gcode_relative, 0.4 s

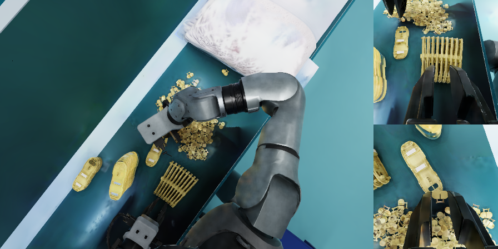R 230 -124 47, 13 45 -88, 94 -33 -3, 18. L 118 17 72, 7 -85 -52, -100 -9 1, 17. Camera 136 -108 759, 8 -10 -99, -78 -63 0

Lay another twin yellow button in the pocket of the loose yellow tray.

T1 G91 G1 X-4.3 Y6.2 Z-2.4 A0.0 B-0.4 C15.7 S13.0
T2 G91 G1 X0.0 Y0.0 Z0.0 A0.0 B0.0 C0.0 S17.2
